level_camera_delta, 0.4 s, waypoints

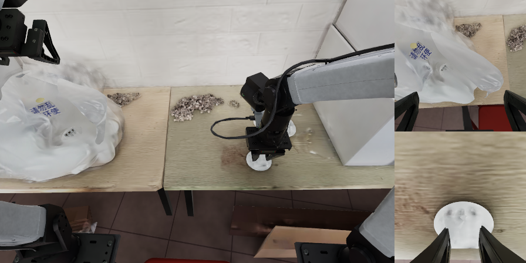R 164 527 331, -2 100 0, 100 2 1, 34. L -325 241 375, 2 89 45, 100 -1 -2, 98. Camera 552, -1 78 62, 100 2 0

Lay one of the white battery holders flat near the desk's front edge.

R498499501500500501490
